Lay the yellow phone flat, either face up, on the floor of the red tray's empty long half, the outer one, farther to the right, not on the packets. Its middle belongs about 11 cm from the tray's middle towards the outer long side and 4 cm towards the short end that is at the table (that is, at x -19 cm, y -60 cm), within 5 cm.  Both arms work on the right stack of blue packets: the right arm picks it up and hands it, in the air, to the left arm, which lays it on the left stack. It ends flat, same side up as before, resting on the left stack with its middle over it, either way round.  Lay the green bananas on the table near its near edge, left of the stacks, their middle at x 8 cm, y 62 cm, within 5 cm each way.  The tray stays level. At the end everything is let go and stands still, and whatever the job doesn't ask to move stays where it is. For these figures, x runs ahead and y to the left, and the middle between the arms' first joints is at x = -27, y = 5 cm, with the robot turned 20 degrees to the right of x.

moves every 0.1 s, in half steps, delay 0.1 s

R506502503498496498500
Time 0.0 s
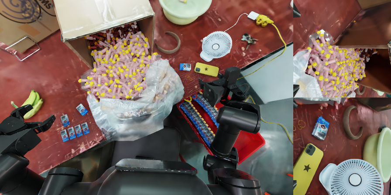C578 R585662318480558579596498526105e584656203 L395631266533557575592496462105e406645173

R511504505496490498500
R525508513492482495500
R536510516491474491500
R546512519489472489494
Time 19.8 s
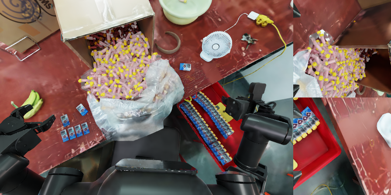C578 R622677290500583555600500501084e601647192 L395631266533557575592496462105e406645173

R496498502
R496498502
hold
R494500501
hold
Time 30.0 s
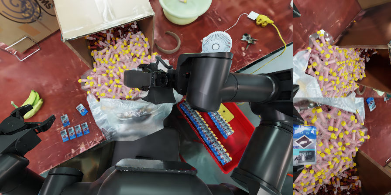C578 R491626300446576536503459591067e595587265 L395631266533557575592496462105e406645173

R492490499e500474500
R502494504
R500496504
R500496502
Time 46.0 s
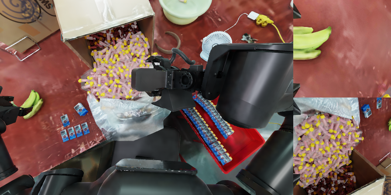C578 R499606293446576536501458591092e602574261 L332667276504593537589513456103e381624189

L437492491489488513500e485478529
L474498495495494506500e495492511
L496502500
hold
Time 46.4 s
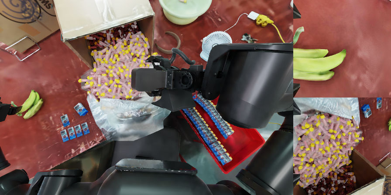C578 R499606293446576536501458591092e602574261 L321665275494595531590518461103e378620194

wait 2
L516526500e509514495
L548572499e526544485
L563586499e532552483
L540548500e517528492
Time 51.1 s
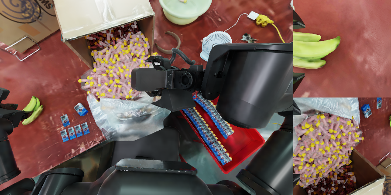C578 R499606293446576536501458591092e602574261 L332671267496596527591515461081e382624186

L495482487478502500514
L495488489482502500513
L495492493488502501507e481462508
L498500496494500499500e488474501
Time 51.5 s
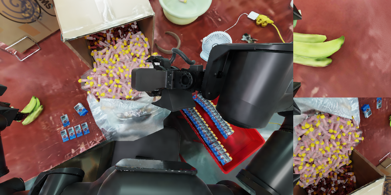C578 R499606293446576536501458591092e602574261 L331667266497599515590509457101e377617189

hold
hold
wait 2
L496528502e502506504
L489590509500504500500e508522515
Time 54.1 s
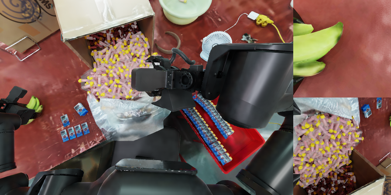C578 R499606293446576536501458591092e602574261 L330689267497599513588508454082e378620192

L506470481
L507466477
L507468475
L506476481
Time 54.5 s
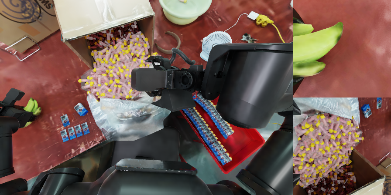C578 R499606293446576536501458591092e602574261 L332685263498599512588508454082e379620188

L503482488
L500490496
L498494500
L498494500
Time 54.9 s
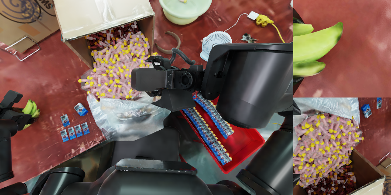C578 R499606293446576536501458591092e602574261 L332683260498599512588508454082e379619185

L498494500
L498494502
L498496502
L498496502
L498496502
L498496502
L500496502
L500496502
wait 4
L506506487e508506485
L523522454502502496490e523518452
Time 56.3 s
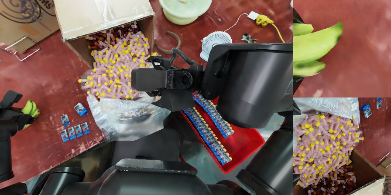C578 R499606293446576536501458591092e602574261 L332682260497599513588509454082e380620183

L540536414e543526416
L541532386e558522396
L532512389500500504490e557510402
L519500422e542500432
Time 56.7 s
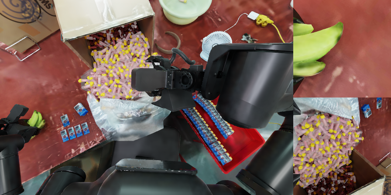C578 R499606293446576536501458591092e602574261 L339688243499599514588507454082e388624169

L507496469e517496472
L501496494
hold
hold
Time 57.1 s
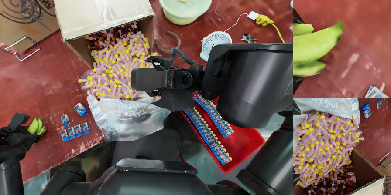C578 R499606293446576536501458591092e602574261 L341688236497599514588509454082e392624162

hold
L500504500
L500506500
L500506498
L502508500
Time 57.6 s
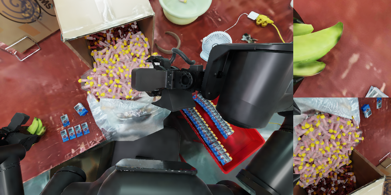C578 R499606293446576536501458591092e602574261 L341688236497599514588509454082e392624162

L502508500
L502508498
L502508498
L502508500
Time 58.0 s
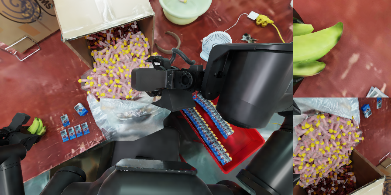C578 R499606293446576536501458591092e602574261 L341689236497599514588509453082e392624162

L502508500
L502508500
L502506498
L500500500
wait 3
L500502500500500500523
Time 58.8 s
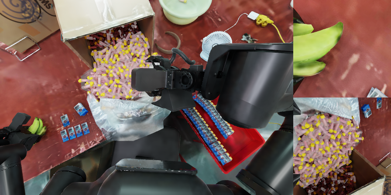C578 R499606293446576536501458591092e602574261 L341689236497599514588509454082e392624162

L500502500500500500522
L500502500500500500520
L502502498500500500507
L502502498
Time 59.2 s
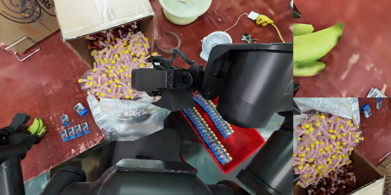C578 R499606293446576536501458591092e602574261 L341689236497599514588509454104e392624162

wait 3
L500488498
L500474496
L499442494
L501418492
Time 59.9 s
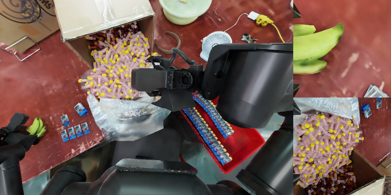C578 R499606293446576536501458591092e602574261 L341686235498599514588509453104e392623161

L497408494
L499408494
L498430496
L496454500e485460490
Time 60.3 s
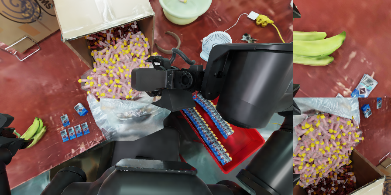C578 R499606293446576536501458591092e602574261 L342669234498599514588509454104e391618159

L498480500e489468493
L498492498
hold
hold
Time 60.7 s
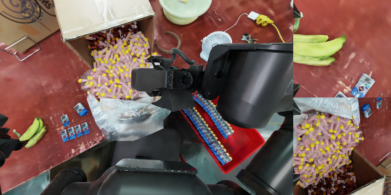C578 R499606293446576536501458591092e602574261 L341665234497599514588509454104e389614158

hold
hold
hold
hold
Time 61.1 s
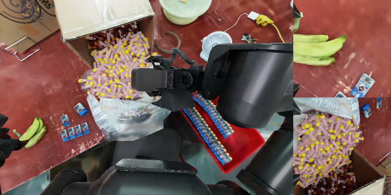C578 R499606293446576536501458591092e602574261 L341665234497599514588509454104e389614157

hold
hold
hold
hold
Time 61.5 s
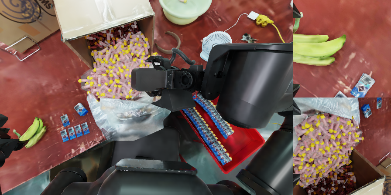C578 R499606293446576536501458591092e602574261 L341665234497599514588509454104e389614157

hold
hold
hold
hold
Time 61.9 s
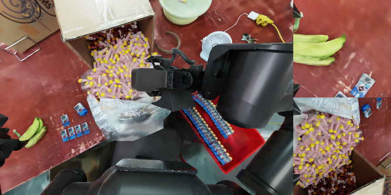C578 R499606293446576536501458591092e602574261 L341665234497599514588509454104e389614158

done
